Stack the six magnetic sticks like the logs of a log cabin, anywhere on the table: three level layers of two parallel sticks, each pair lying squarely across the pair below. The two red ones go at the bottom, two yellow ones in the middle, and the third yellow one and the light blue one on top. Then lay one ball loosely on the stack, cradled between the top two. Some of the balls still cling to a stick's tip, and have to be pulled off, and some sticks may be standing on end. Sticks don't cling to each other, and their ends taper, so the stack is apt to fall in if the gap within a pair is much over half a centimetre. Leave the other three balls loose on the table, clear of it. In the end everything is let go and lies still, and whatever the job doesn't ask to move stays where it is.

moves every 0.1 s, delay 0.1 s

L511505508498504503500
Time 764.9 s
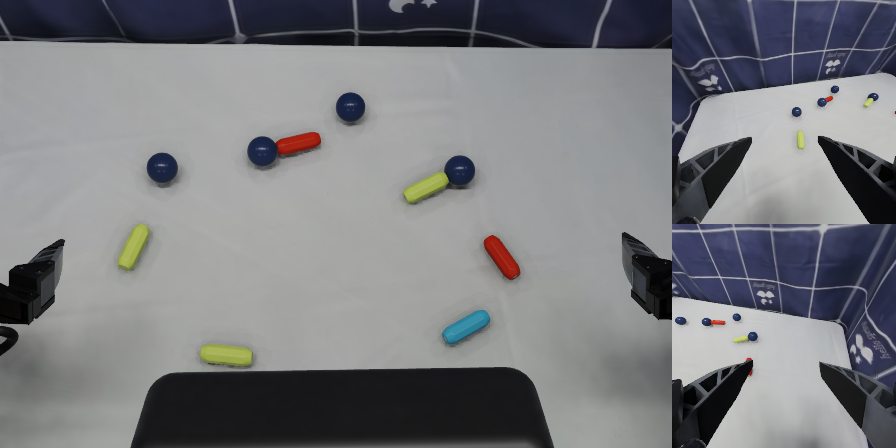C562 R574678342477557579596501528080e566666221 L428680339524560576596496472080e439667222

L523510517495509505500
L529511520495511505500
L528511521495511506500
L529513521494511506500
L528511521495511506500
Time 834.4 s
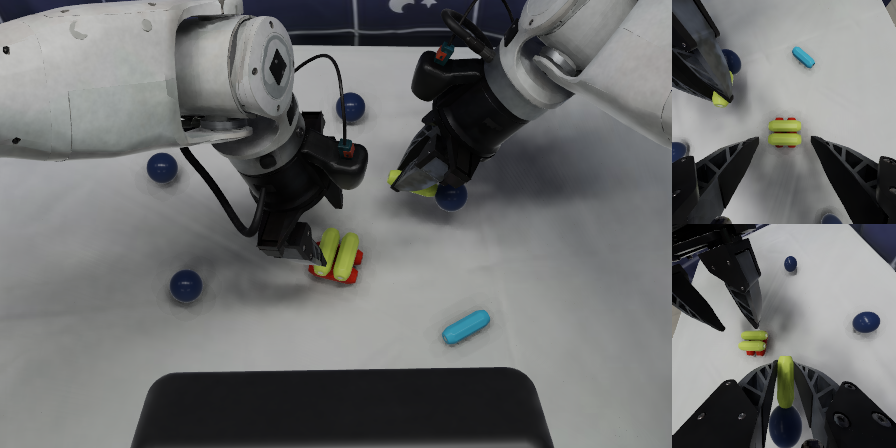C562 R517702368439578487520531593018e583615312 L497701351533594491475500403063e421604314

R514512494479530509490e514515487
R516512493479528508490e513514486
R517511493480525507490e512513487
R517510493481522507490e510511488
R516509493484518506490e509509489
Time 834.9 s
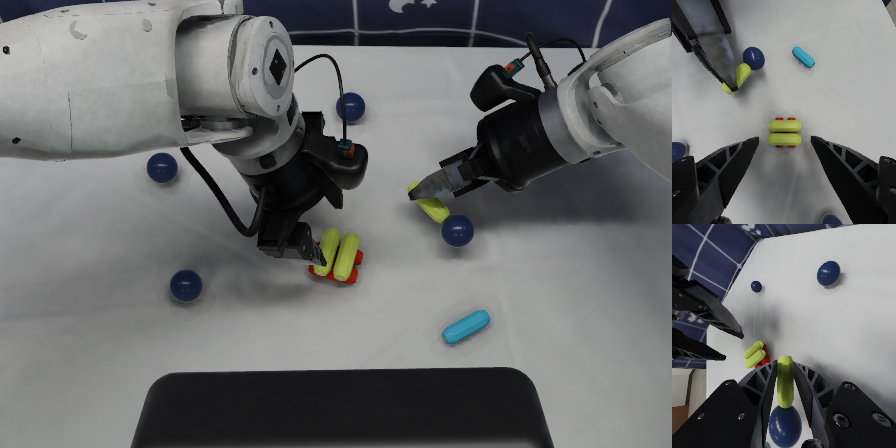C562 R522705365424565495551565557018e590621306 L497701351533594491475500403063e421604314

R514508494487514504490e507507491
R510506495490511504490e505506493
R507504497494507502490e503504496
R504503499497503500490e501502498
hold
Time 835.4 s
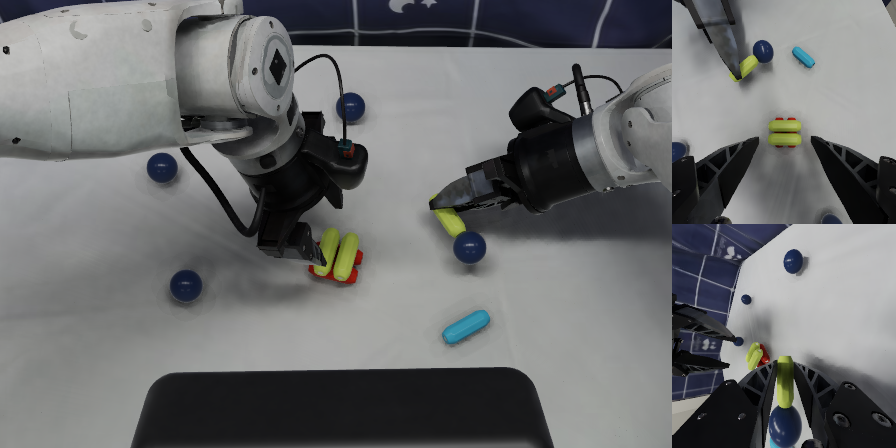C562 R527708364420559499556576533018e593624303 L497701351533594491475500403063e421604315

hold
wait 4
L509501499506503500500
L517501497513507500500
L522501493515510500500
L522501493515510500500
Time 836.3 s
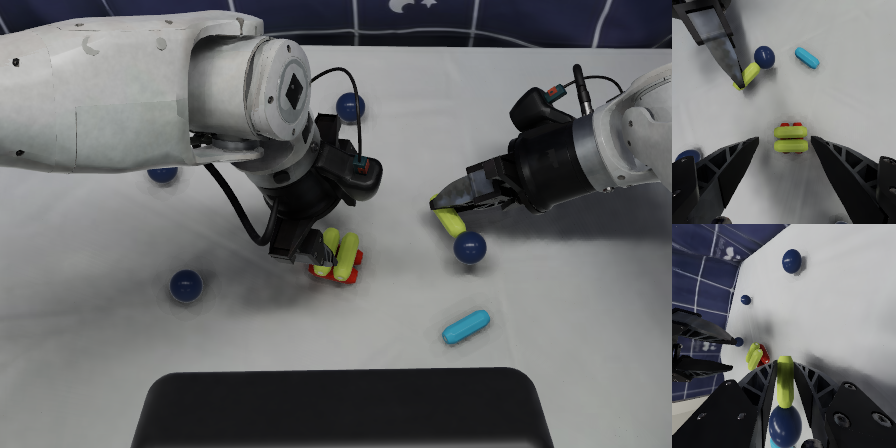C562 R527708364420559499556576533018e593624303 L503701352532595503468514406063e422604315

L521502494515510500500
L521502493515510500500
L521502493515509500500
L521502492515509500500
L521503491515510501500
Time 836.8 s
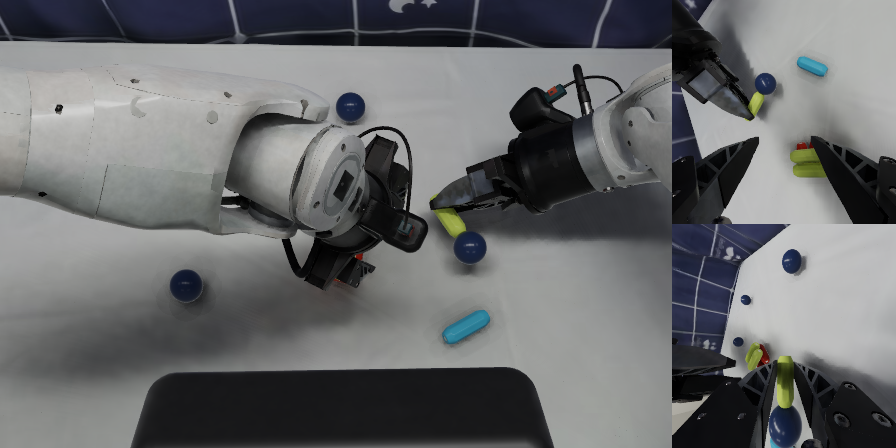C562 R527708364420559499556576533018e593624303 L512701351533591523455537419063e425604316

L521503491515510501500
L521503492515509500500
L521504492515509500500
L519504491513509501500
L516504492511508501500
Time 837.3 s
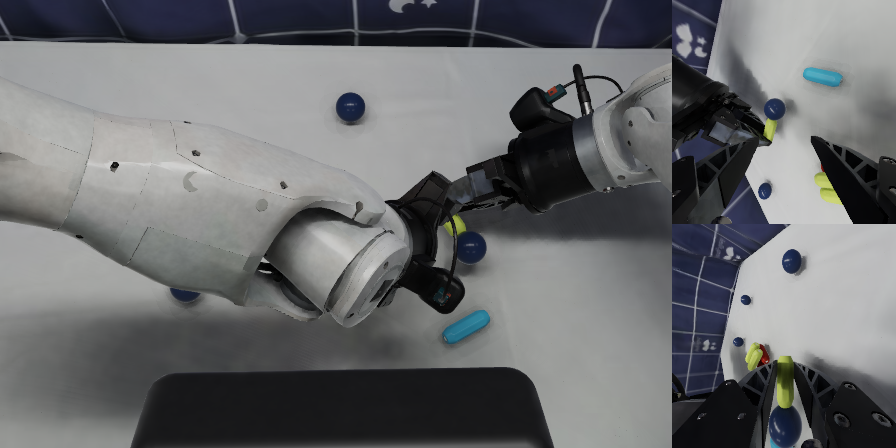C562 R527708364420559499556576533018e593624303 L523701349537582543443557441063e433606319

L513503494509506500500
L507503495505503500500
L506502496504503500500
L507502497505503500500
L507502497505503501500
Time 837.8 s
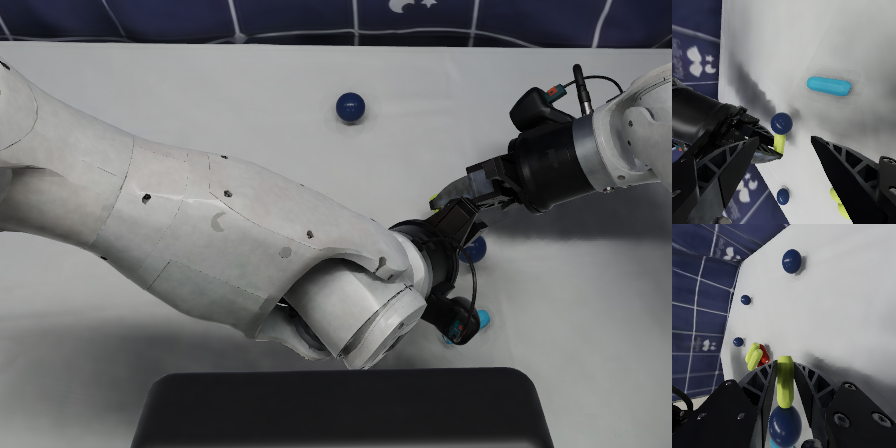C562 R527708364420559499556576533018e593624303 L528701348540576551438564453063e438608320

L505503497504503501500e511498501
L505502499504503500500
L504501500504502500500
L504500500504502500500
L503502499503502500500
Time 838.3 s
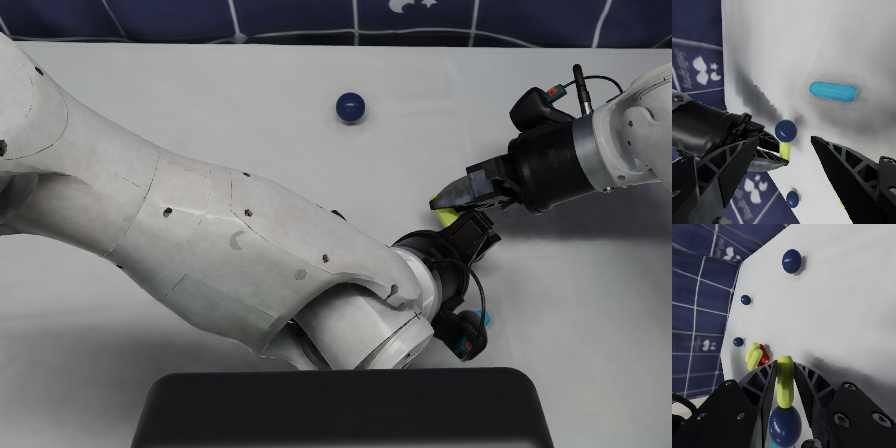C562 R527708364420559499556576533018e593624303 L531702347542573554436566461063e441608320

L501502500
hold
hold
hold
L503506504500500501488
L505510507500500501488
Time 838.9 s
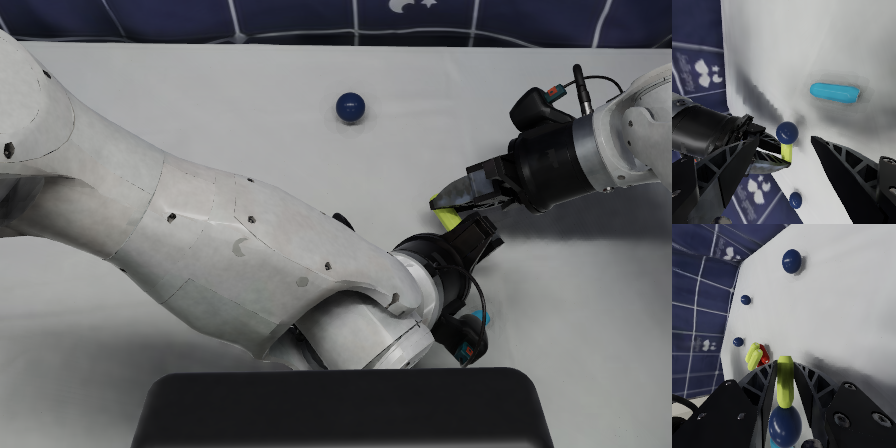C562 R527708364420559499556576533018e593624303 L532702347543572555436567463061e442609320

L505511507500500500493
L504510505
L503508504
L503506503
L502505503
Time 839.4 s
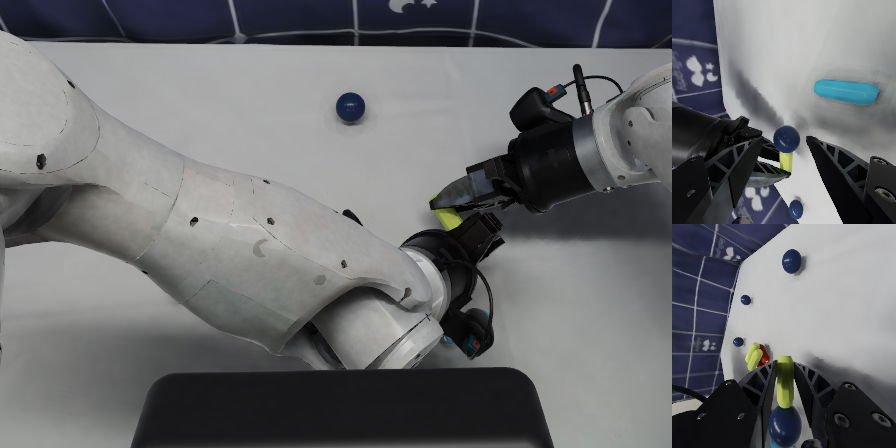C562 R527708364420559499556576533018e593624303 L534707351543572555436567463052e445612320

L503505502
L502504501
L502504501
L502504502e507498500
L502503501e506497501
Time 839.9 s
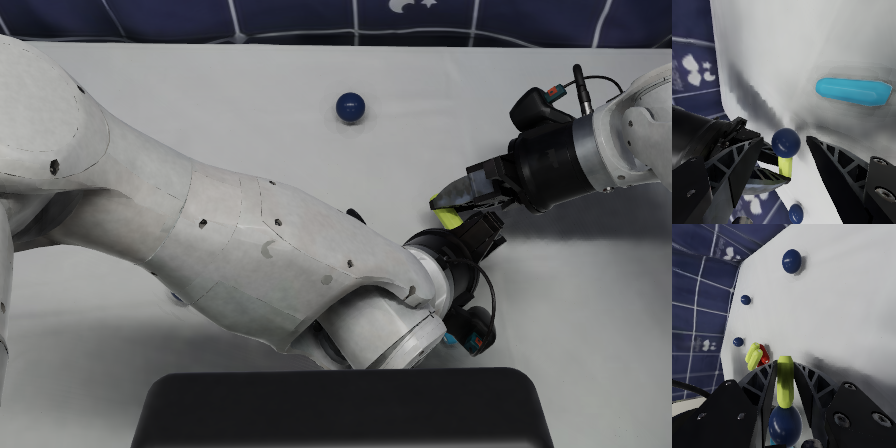C562 R527708364420559499556576532018e593624303 L535709352543572555436567462052e447613320

hold
hold
hold
L500500501500500500460
L500500501500500500460
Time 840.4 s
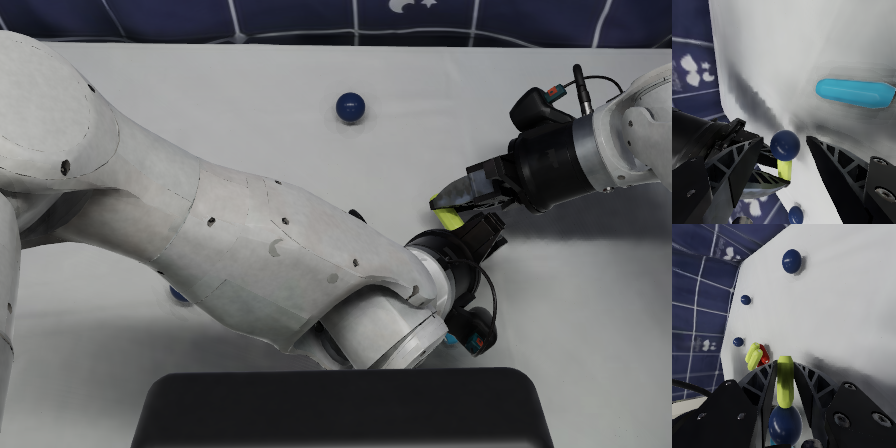C562 R527708364420559499556576532018e593624303 L535709352543572555436567463046e448612320

L500500500500500500460
L500500500500500500466
L500500500500500500466
L500500500500500500466
L503500495
L505499491
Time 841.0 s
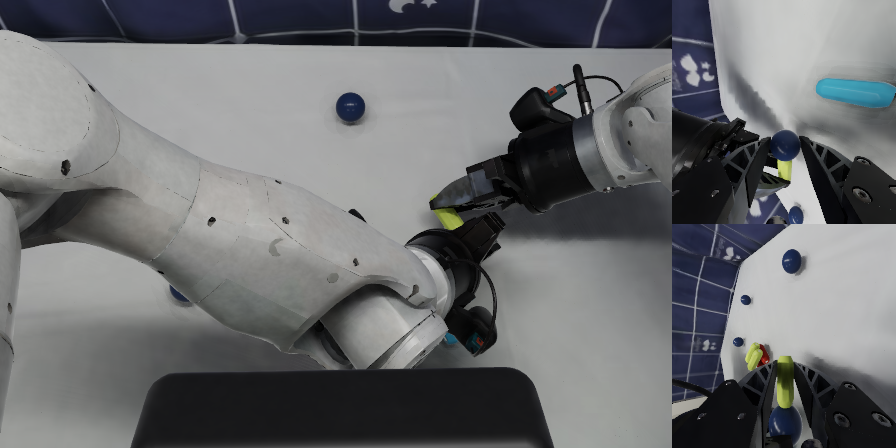C562 R527708364420559499556576532018e593624303 L535709352542572555436567463034e448612320

L505500490
L505495485
L504489481
L503491488
L501496496
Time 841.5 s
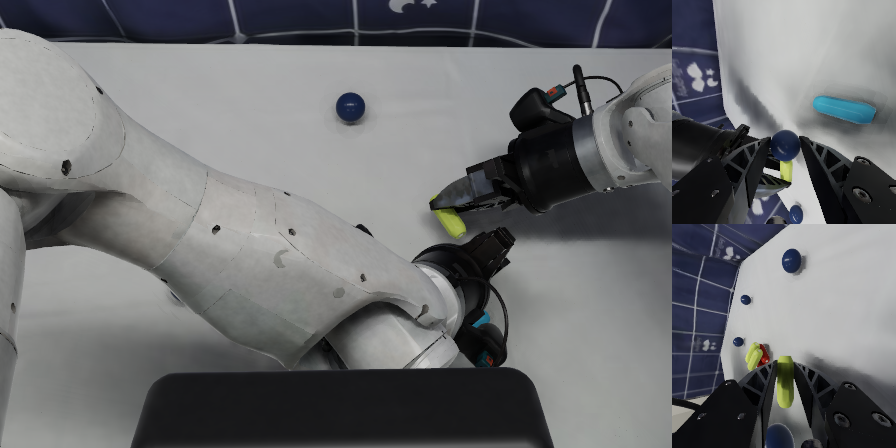C562 R527708363420559499556576532018e593624303 L536707347543572555435567463034e449612320

hold
hold
L499500497498499499490e496502500
L497500491493497497490e486508499
L495501484488494495490e474518496
L492499480483492492490e462527491
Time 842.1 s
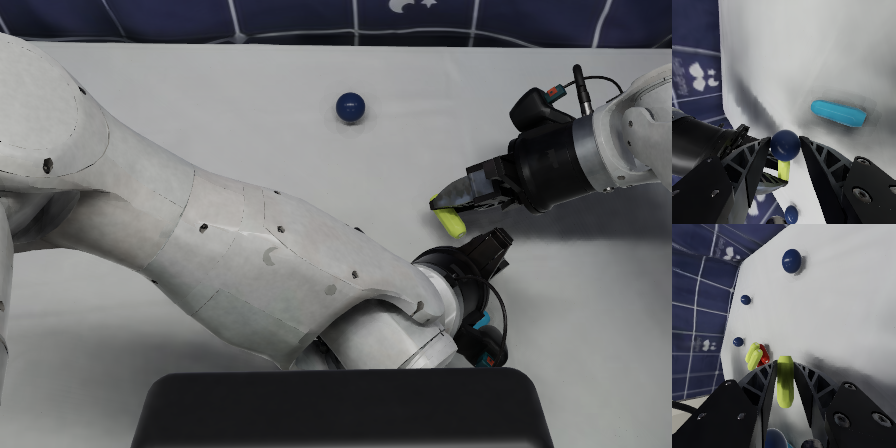C562 R527708363420559499556576532018e593624303 L535706344543574551439566455034e442615318

L486495481480489490490e451532485
L477491487480487490490e443534476
L467488493482486490490e439533467
L453487500485485491490e437528459
L439487506487485494490e437521451
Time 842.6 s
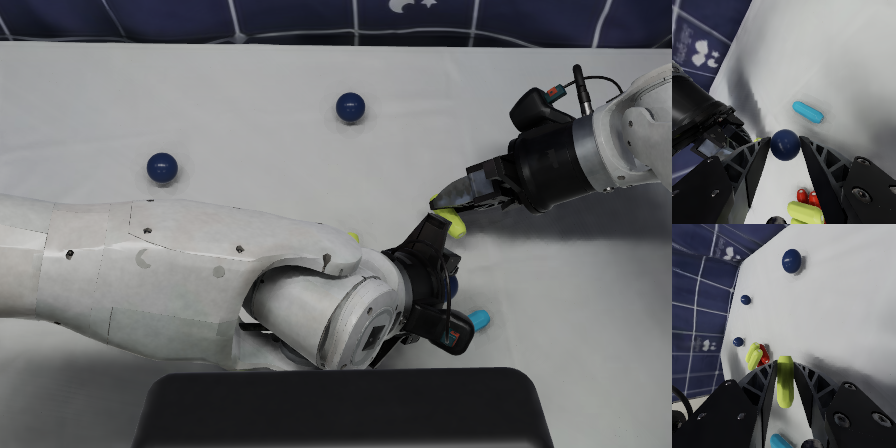C562 R527708363420559499556576532018e593624303 L523702339546580538460557428034e419627307

L428489508490486498490e442512447
L421491508494486502490e448503446
L419492504497488506490e456495448
L424492500498491508490e464489453
L434493497499493508490e472485461
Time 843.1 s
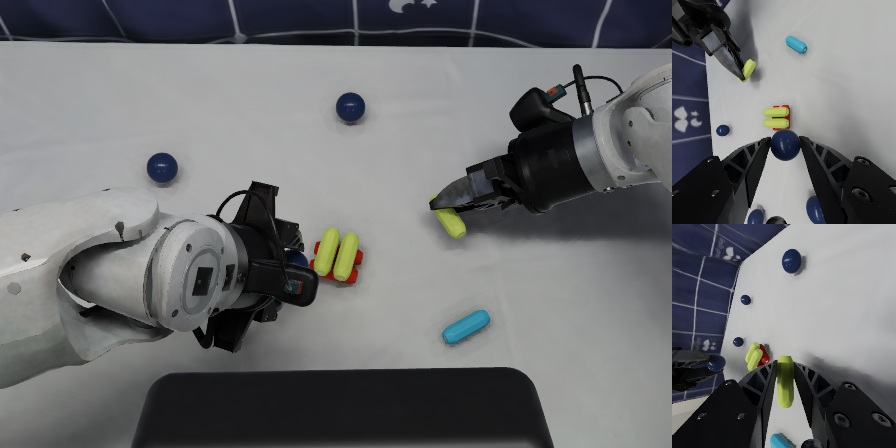C562 R527708363420559499556576532018e593624303 L481697340534587537478545414034e393630281

L450494496499495507490e480486471
L470496496499498505490e489491483
L489497498e496496493
L498499499
hold
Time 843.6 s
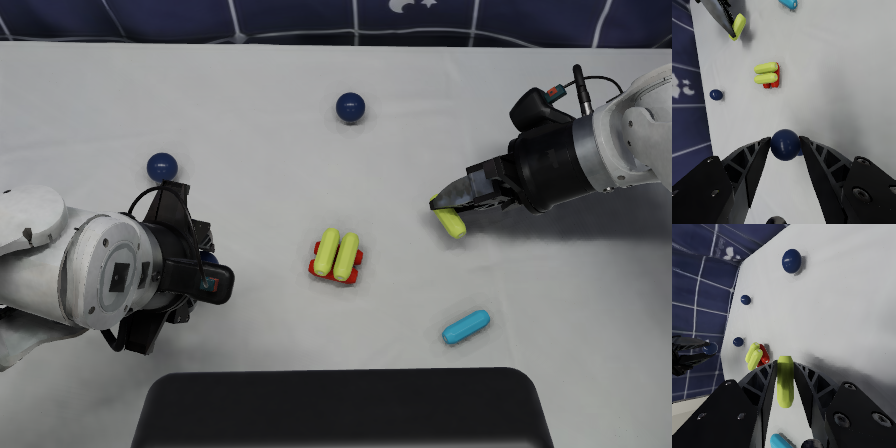C562 R527708363420559499556576532018e593624303 L468696339526589537479543412034e387626271

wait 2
R494499499502497498490e498497503
R478497496506489493490e494490509
R458492493512480487490e488479517
R445485492519473483490e483468523
R444479491525468480490e479458524
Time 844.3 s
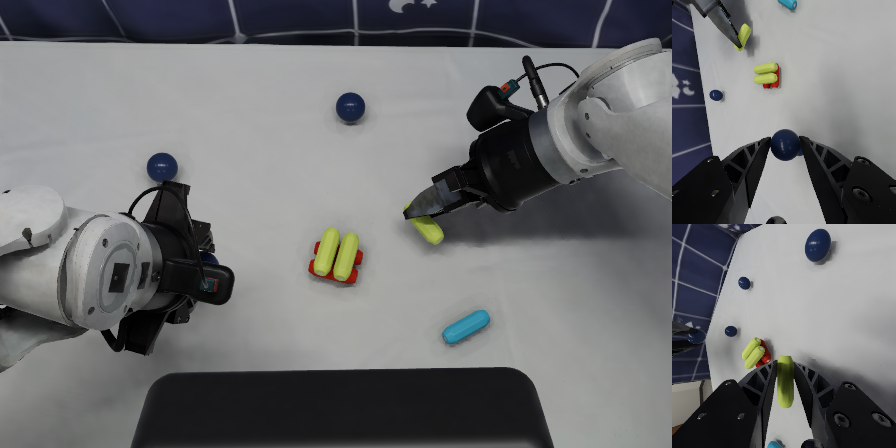C562 R518708361430571493558563552018e590619306 L468696339526589537479543412034e387626271

R451474491529467479490e477452522
R460472492530469480490e478450517
R471474493528473483490e479453512
R481478494523479488490e483461507
R489484495514486493490e489474503
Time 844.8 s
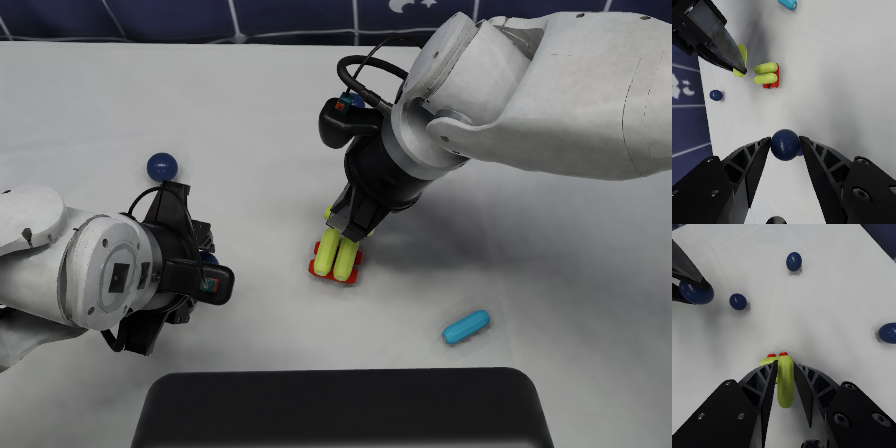C562 R500699356458591506533509594018e580599315 L468696339526589537479543412034e387626271

R496492498506494497490e495488501
R499497500
hold
hold
hold
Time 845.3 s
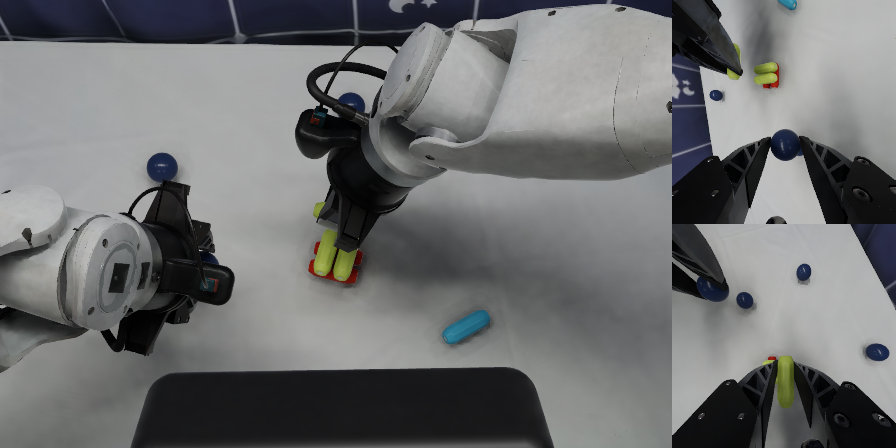C562 R498696355461592510525499597018e578593315 L468696339526589537479543412034e387626271

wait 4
R500510500
R500517500
R501520499
R500516499
R500513500
R500510500
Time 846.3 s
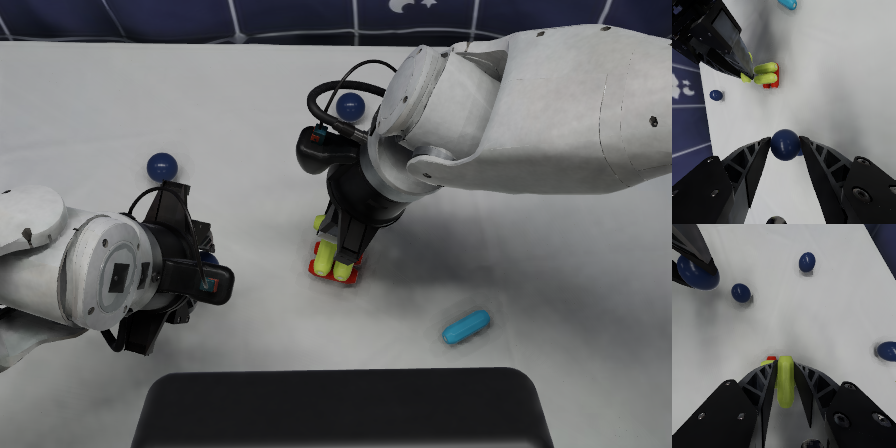C562 R498703355461592510525500597018e577597316 L468696339526589537479543412034e387626271

R500509500
R500507500
R500505500
R500505501
R500505501
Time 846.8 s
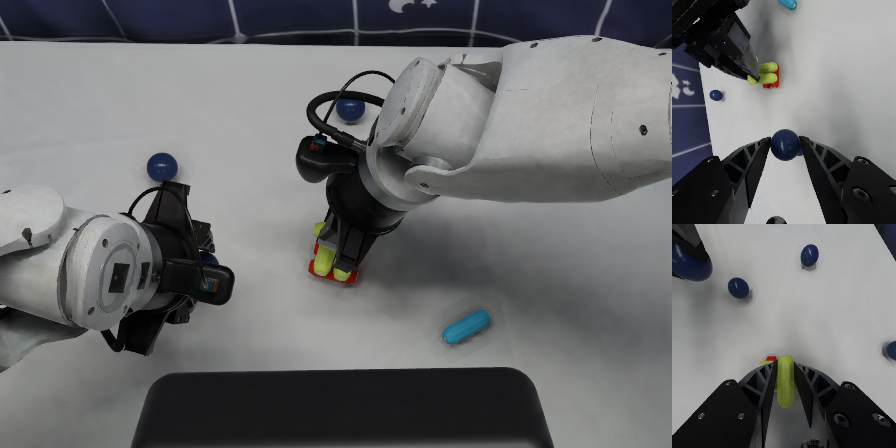C562 R498706355461592510525500597018e576598317 L468696339526589537479543412034e387626271

R501506501
R501505501
R500503500
R500502500
hold
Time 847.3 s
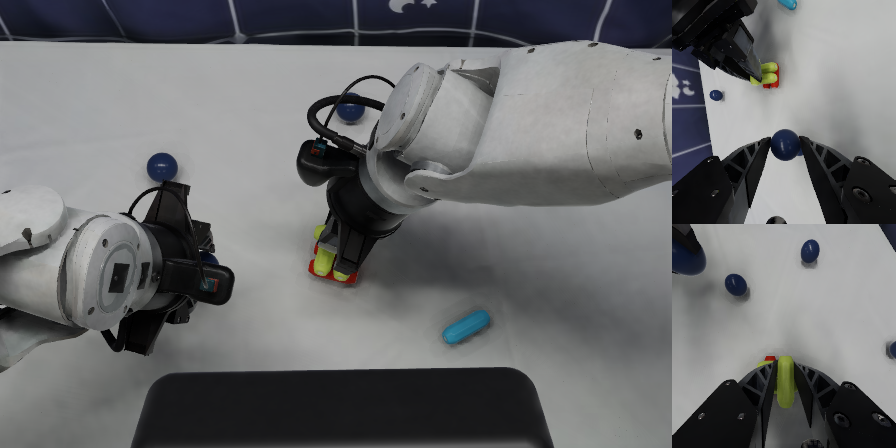C562 R498707355461592510525500597018e575599317 L468696339526589537479543412034e387626271

hold
R500501501500500499540
R500501500500500499540
R500500500500500500540
R500500500500500500528
R500500500499500500513
R500500500500500500505
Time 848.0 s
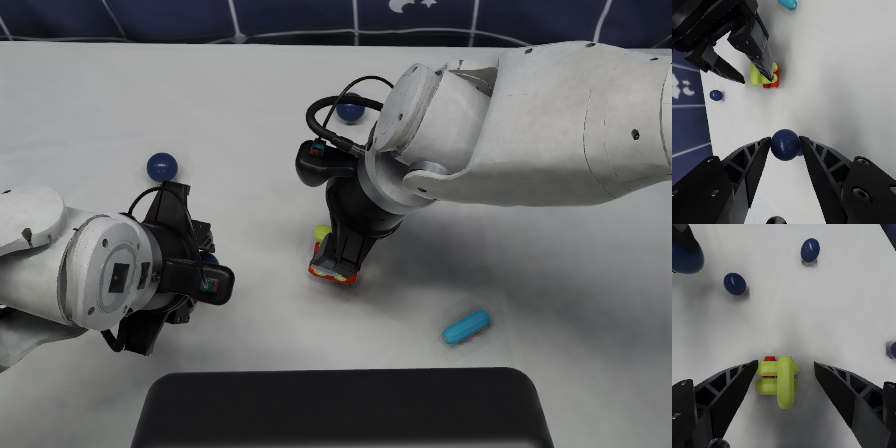C562 R498708355462592510525500597069e575599317 L468696339526589537479543412034e387626271

hold
hold
hold
R500493500
R500487500
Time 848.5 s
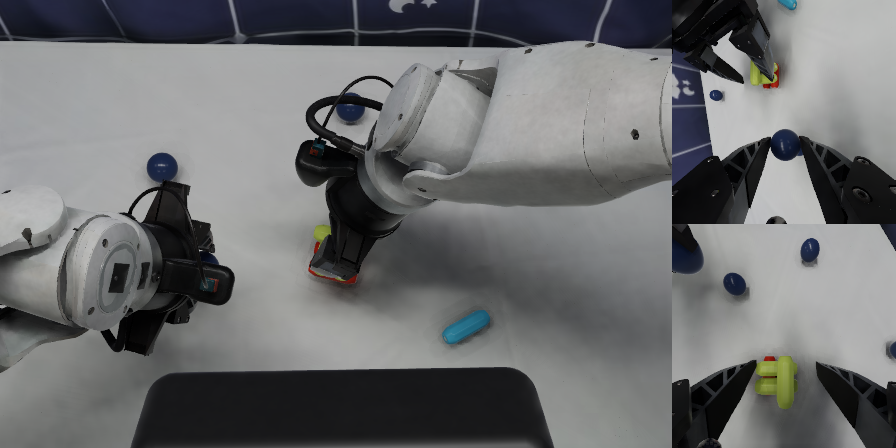C562 R498708355462592510525499597071e575599317 L468696339526589537479543412034e387626271

R500482501
R500482501
R500488502
R500495502
hold
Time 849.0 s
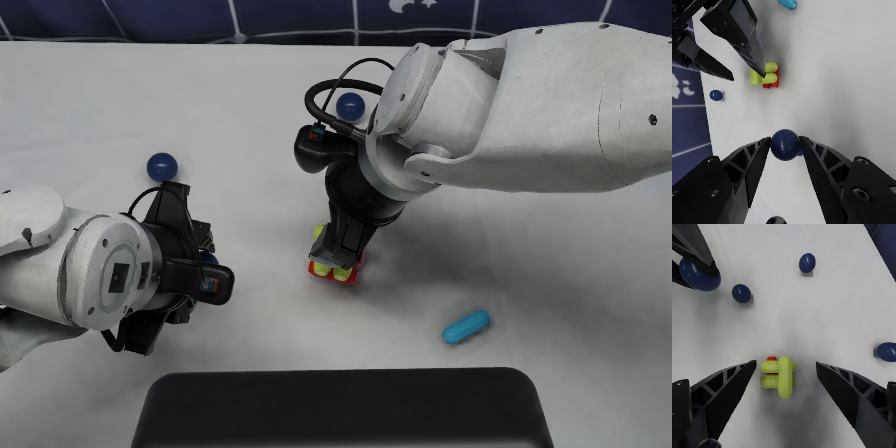C562 R498702355462592510525499597071e577596316 L468696339526589537479543412034e387626271

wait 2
R502499500499502500500e502499499
R505500499499506501500e505499498
R510502497500511501500e510498495
R517505494499516501500e514498493
R524506491498520501500e517498491
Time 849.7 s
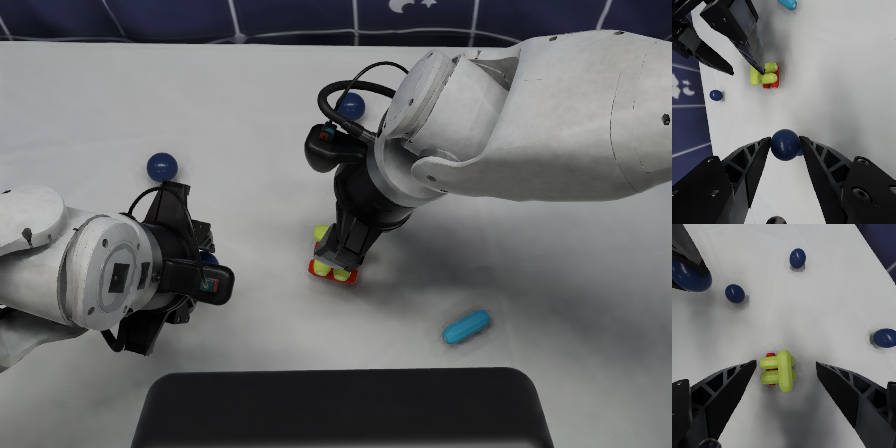C562 R501702354462592514536501593071e579595315 L468696339526589537479543412034e387626271

R532508487497523499500e520498489
R538509481495525496500e521498487
R542510475494525494500e520499486
R543509470493523493500e520499486
R540508467493520493500e518499487
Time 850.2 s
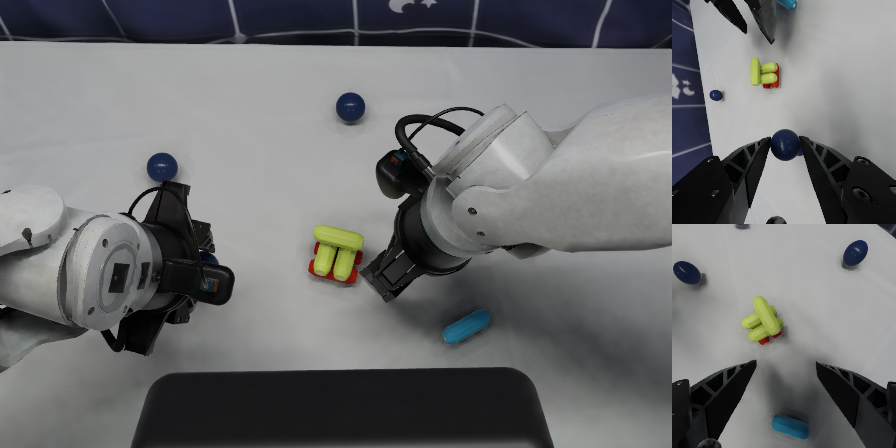C562 R522707344479596520575503567071e589595309 L468696339526589537479543412034e387626271

R535506469493517493500e515499488
R527504473494513494500e511499491
R516502484497508496500e507500494
R506501494499503498500e503500498
R501500499
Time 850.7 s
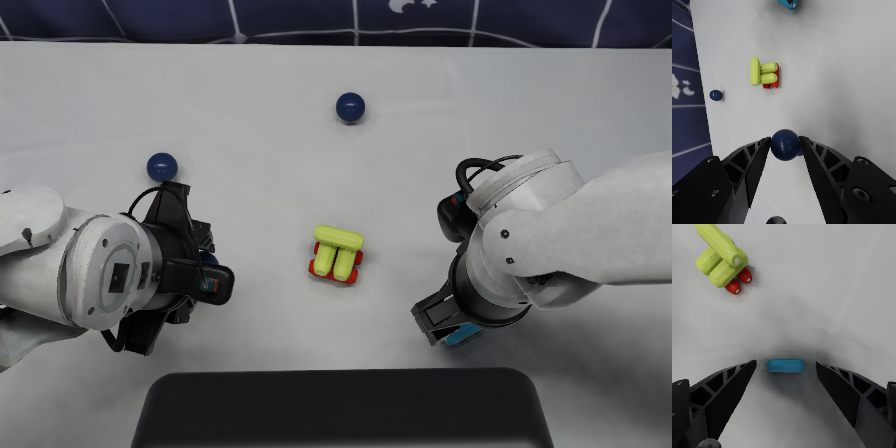C562 R533709334491598515586500551071e594594306 L468696339526589537479543412034e387626271

hold
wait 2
R501506499
R501511499
R501513499
R500511499
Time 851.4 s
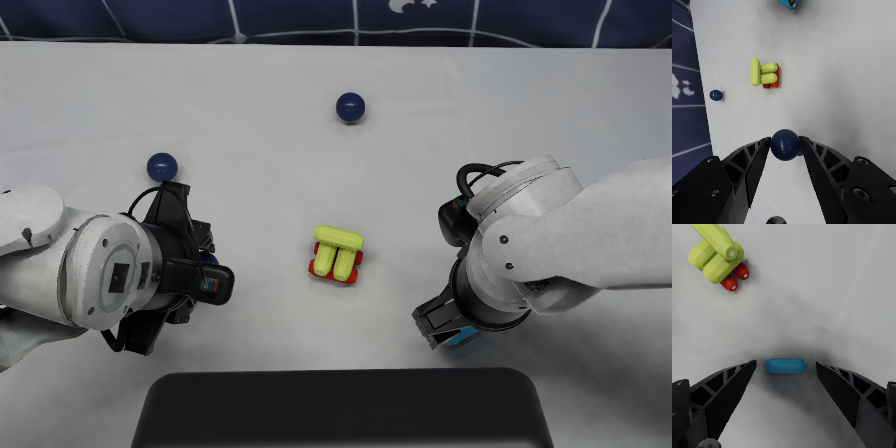C562 R534711334492598515586499551071e594596306 L468696339526589537479543412034e387626271

R500509500
R500508500
R501507500
R501506500
R501504501
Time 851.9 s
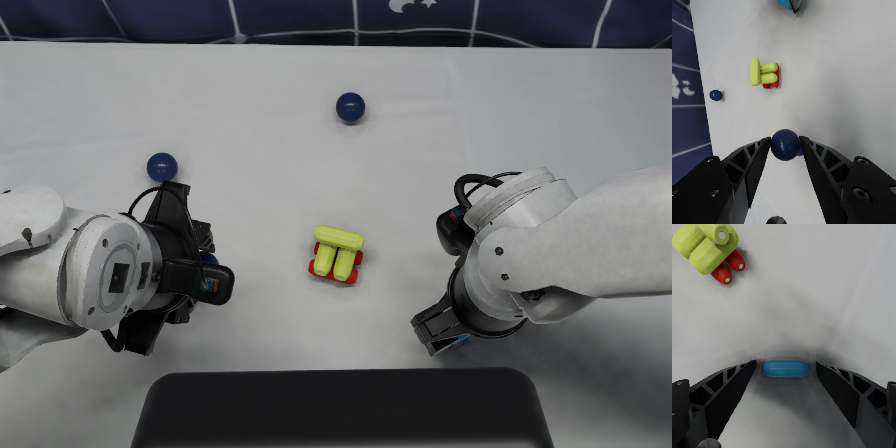C562 R534715334492598515586499551071e593598307 L468696339526589537479543412034e387626271

R500504500
R500505500
R500504500
R500502501
hold
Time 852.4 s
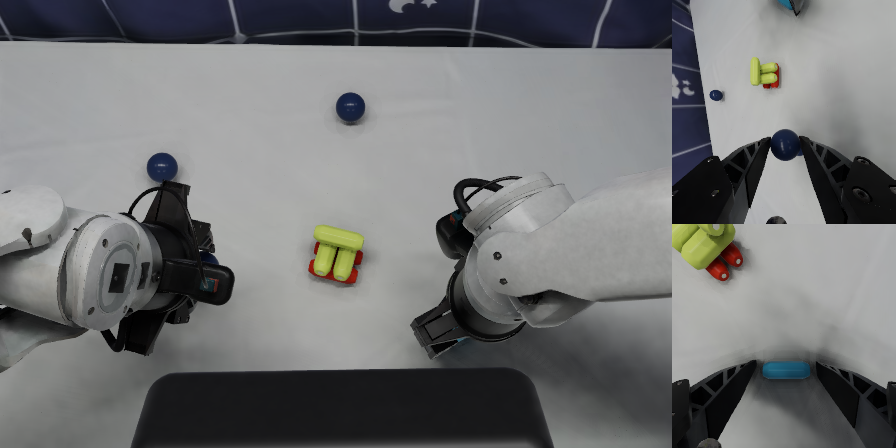C562 R534717333492599515586499551071e592599307 L468696339526589537479543412034e387626271

hold
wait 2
R500501500500499500460
R500501500500499500460
R501500500500500500460
R501500500500500500460
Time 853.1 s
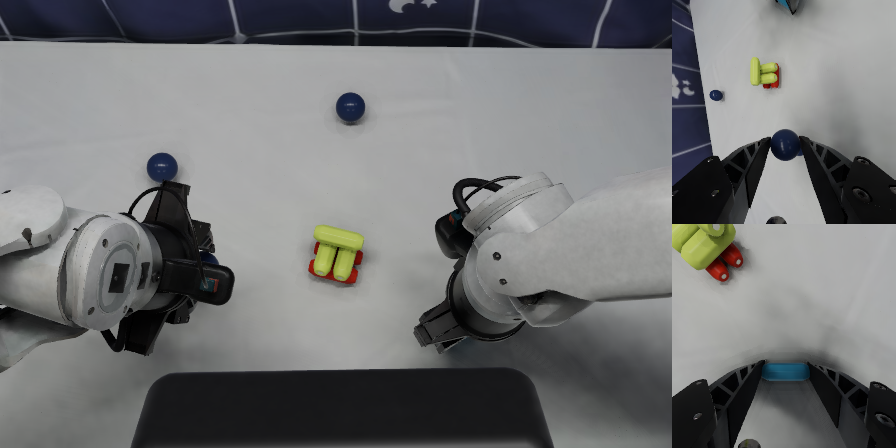C562 R534717334491598515586499551051e592599308 L468696339526589537479543412034e387626271

R501500500500500500460
R501500500500500500460
R501490500
R500480500
R499474501
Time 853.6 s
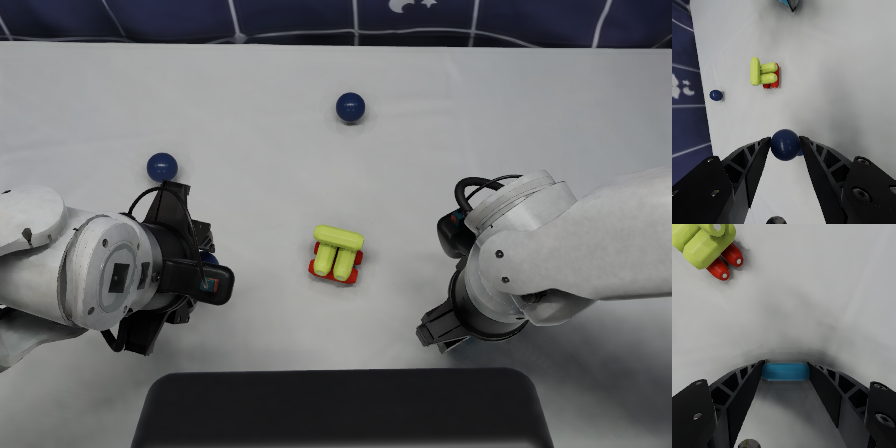C562 R534714333492599514586499551051e593597306 L468696339526589537479543412034e387626271

R499472503
R499472503
R499472503
R499483502
R499493502
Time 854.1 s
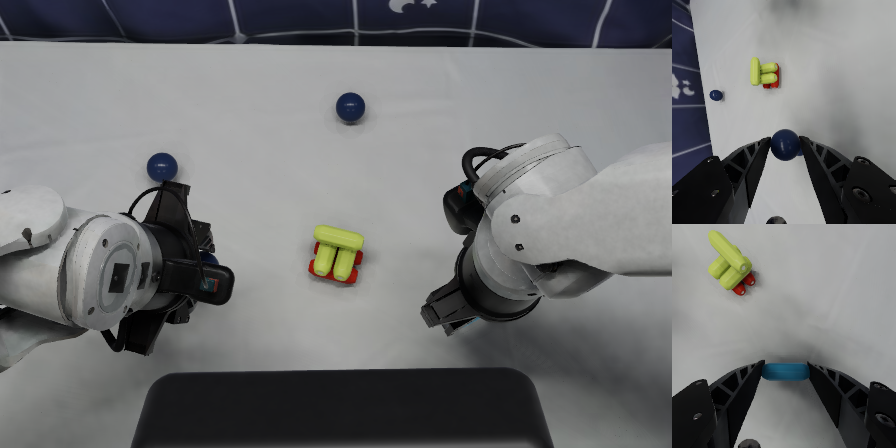C562 R534703333492599515586499551051e596591303 L468696339526589537479543412034e387626271

hold
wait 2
R497498505501501500490e499501501
R490497519505505500490e494505507
R480496534508510501490e486511515
R470495542509514501490e478517521
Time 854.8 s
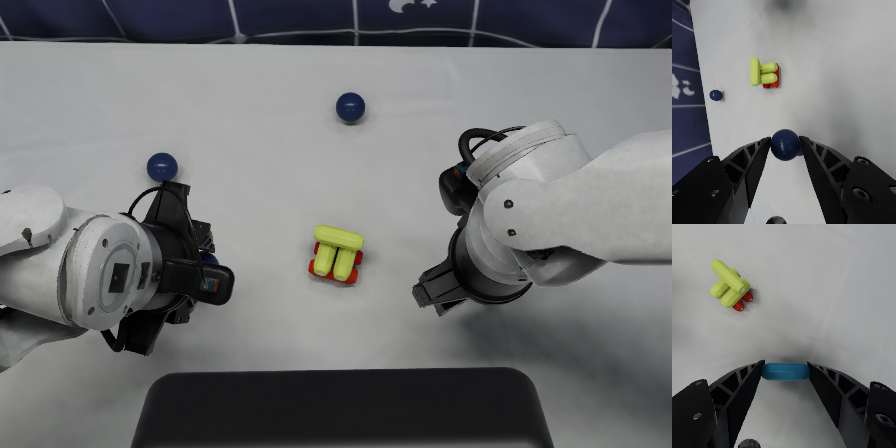C562 R531700339492598521589497546051e595592305 L468696339526589537479543412034e387626271

R463495542509519501490e472524524
R457496533506523503490e468530525
R454498519501525504490e466534522
R455500504496526504490e465536519
R458503489491525504490e466535514
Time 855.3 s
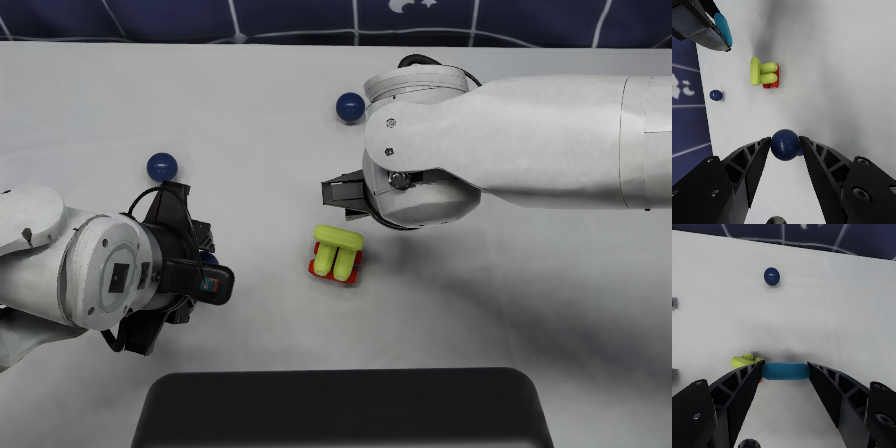C562 R513695357500594534600498506051e582603314 L468696339526589537479543412034e387626271

R463505480488522504490e470532510
R470505478488517503490e476526506
R480504483492510502490e484517503
R490504492496504501490e493508501
R497502497
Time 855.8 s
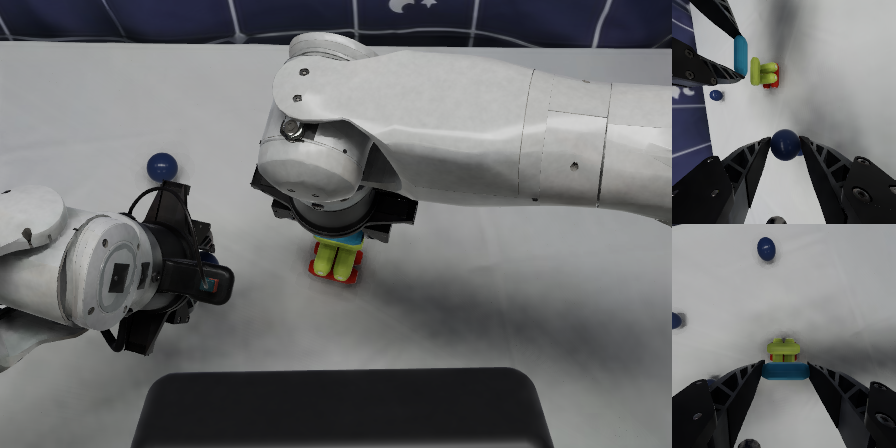C562 R500696350504598518597500476051e570615318 L468696339526589537479543412034e387626271

hold
hold
hold
R499510500
R499517500
R501519499
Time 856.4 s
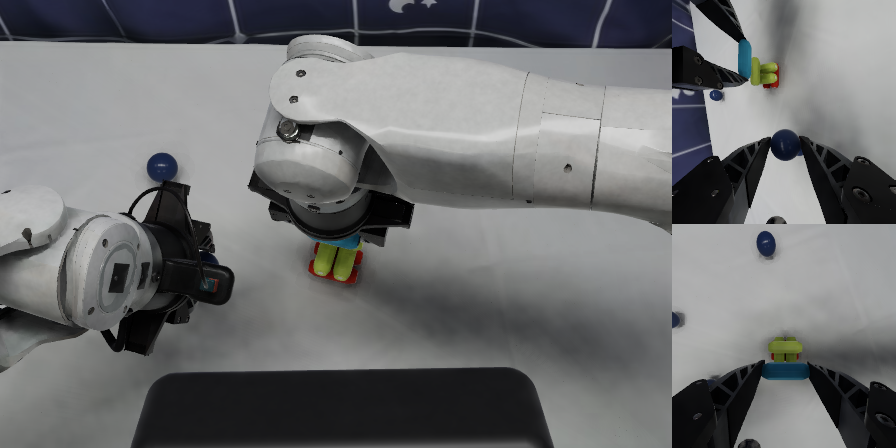C562 R499698349504598517597500475051e569616318 L468696339526589537479543412034e387626271

R500515500e496498502
R500513500e496495502
R500507503
R500506502
R500506501
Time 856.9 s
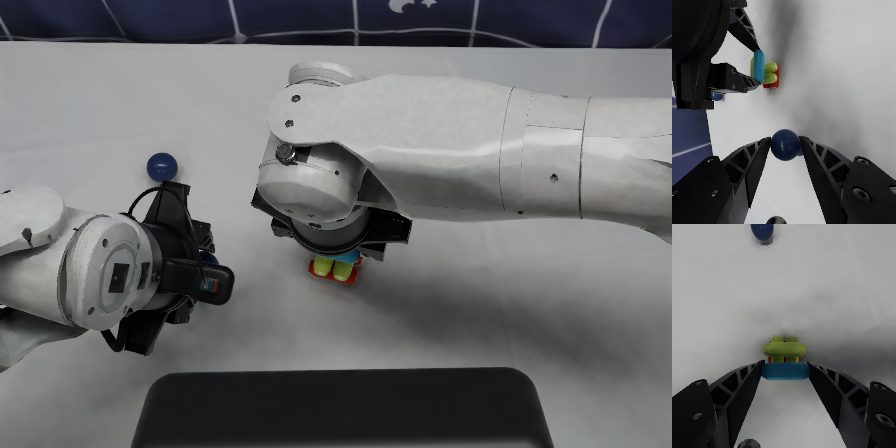C562 R499704349504599517597500475051e568617318 L468696339526589537479543412034e387626271

R500505500
R500504500
R500505501
R500506501
R500505500
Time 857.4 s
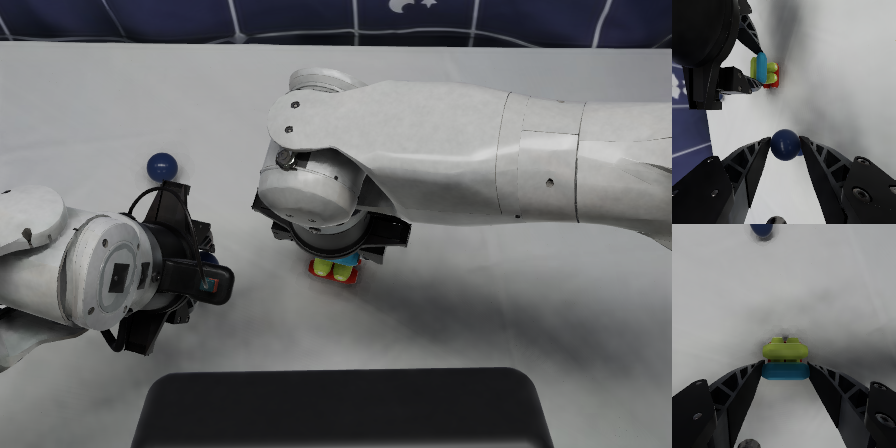C562 R499706349504598517597500475051e567618318 L468696339526589537479543412034e387626271

R500503500
hold
hold
hold
R500501501501500500514
R500501500501500500514
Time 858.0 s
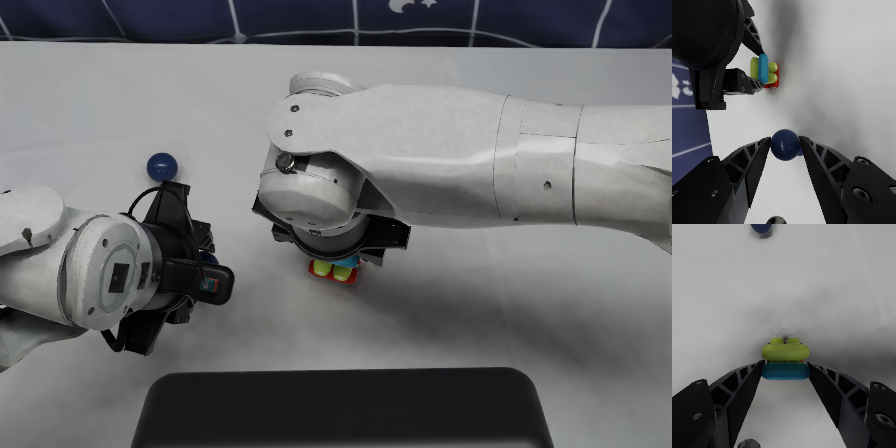C562 R499707349504598517597500475051e567618318 L468696339526589537479543412034e387626271

R500500499500499500513
hold
hold
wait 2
R500491501
R500483501
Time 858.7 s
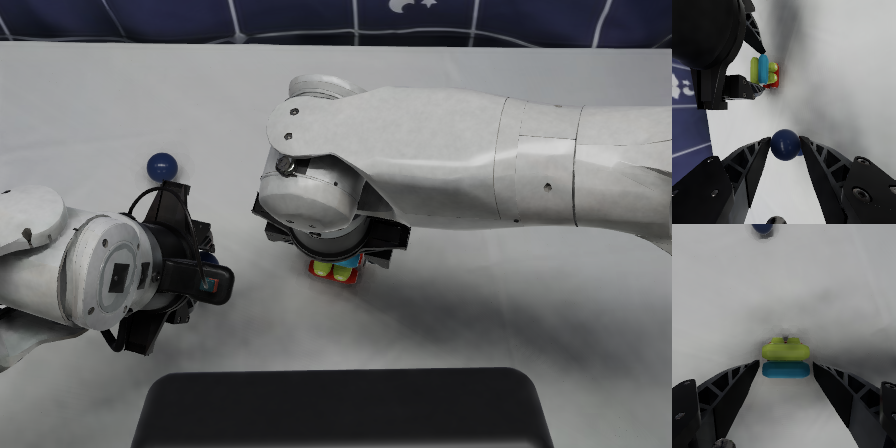C562 R499707349504598517597500476064e567618318 L468696339526589537479543412034e387626271

R500477502
R501477501
R500485501
R500494502
hold
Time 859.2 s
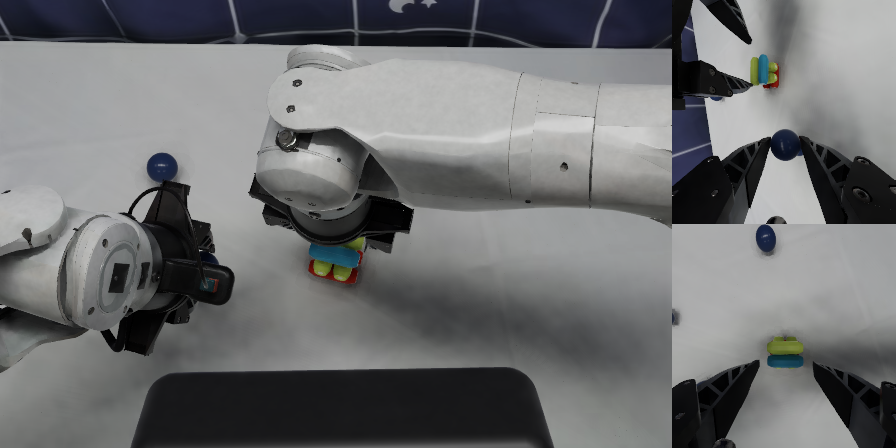C562 R499699349504598517597500476064e570614318 L468696339526589537479543412034e387626271

hold
R510499507e506498498
R534498523e521494493
R567497540501501499500e538489486
R593494546501503499500e549486478
R601491540501504499500e551486473
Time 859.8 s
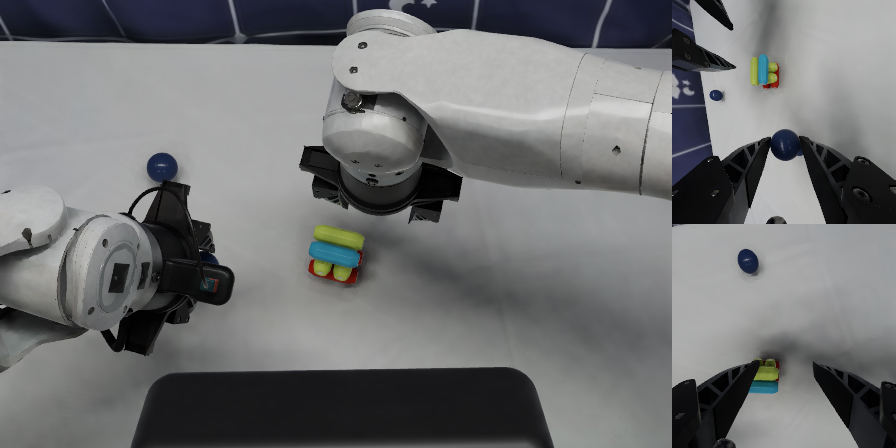C562 R519698361504599517598500479064e580611314 L468696339526589537479543412034e387626271

R592491527500504500500e543488473
R564494514500503500500e529492480
R531496506e513496490
R508498502
hold
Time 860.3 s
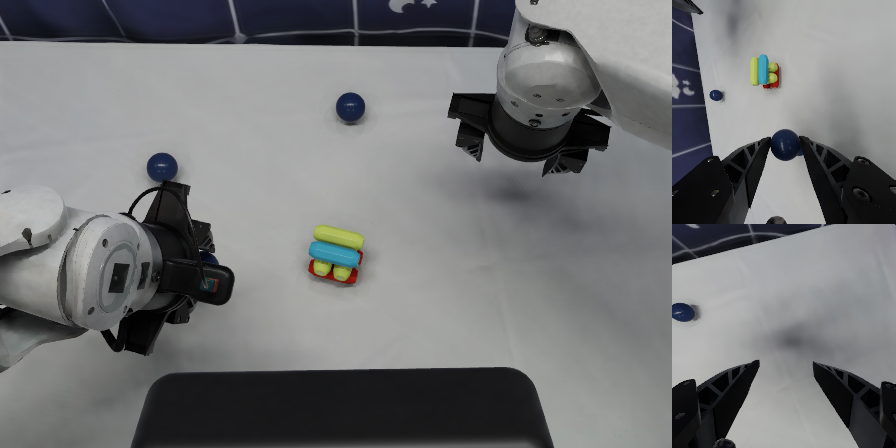C562 R545696370504598517597500475064e594607307 L468696339526589537479543412034e387626272

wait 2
L503501501e502502503
L511504503496501499490e507506512
L522508507492503499490e516510526
L532508512490505500490e525510540
L540505513489507503490e534506550
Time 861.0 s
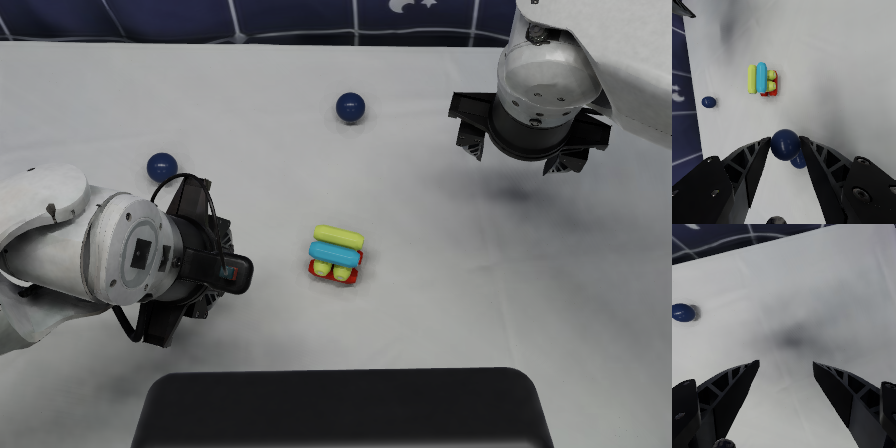C562 R545695370504598517597500475064e594607307 L475698340528592527476534409034e394628282

L543499514489509505490e542498556
L543493515490510508490e549487558
L538486516491510512490e553477556
L531480516493510514490e555469549
L524477517496508514490e552464539
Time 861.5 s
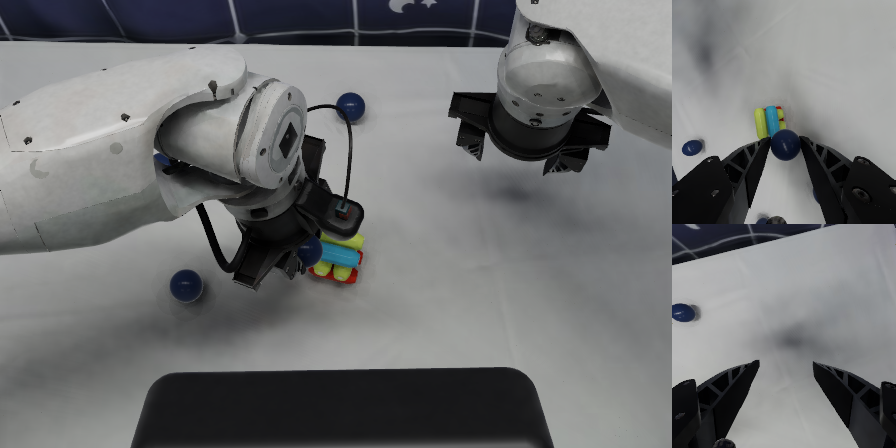C562 R545695370504598517597500475064e594607307 L494696345518598505458512410034e412624305

L516476516498506514490e546464528
L510479514500504512490e536470519
L506486510501502507490e522481510
L502494505501501503490e509492504
hold
